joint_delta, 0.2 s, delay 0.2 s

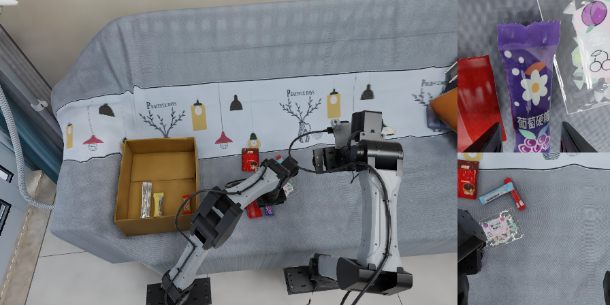R joints -13 77 98 -84 -7 -12, 273 -271 303, 48 1 -88, 2 -100 -1, 98. L joints -52 128 103 -66 0 -57, 263 -107 33, -1 1 -100, 8 -100 -1, 43. Camera -89 48 985, 53 -3 -85, -10 -99 -3

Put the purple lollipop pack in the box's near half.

L495505480523501494499
